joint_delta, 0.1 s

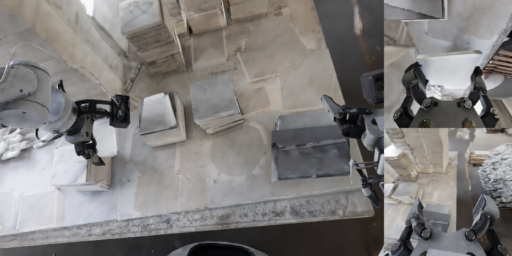R joints -87 -75 121 -128 -48 -25 60, 452 -343 241, 93 26 -27, 27 -96 -1, 120. L joints 141 55 -131 -103 -6 -22 -52, 393 203 122, 0 0 -100, -97 -23 0, 107. Camera 193 -213 732, 34 28 -90, 9 -96 -26

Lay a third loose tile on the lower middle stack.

L519541482541480500495472
